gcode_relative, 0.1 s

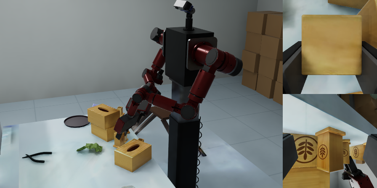R 365 -20 52, 61 55 -57, -67 74 0, 70. L 508 212 77, 24 -34 -91, -81 -58 0, 43. Camera 940 1743 901, -32 -88 -34, -94 34 0

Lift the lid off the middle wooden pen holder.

T1 G91 G1 X0.0 Y0.0 Z0.0 A0.0 B0.0 C0.0 S69.3
T2 G91 G1 X-6.2 Y6.6 Z0.1 A0.3 B0.0 C0.4 S35.3
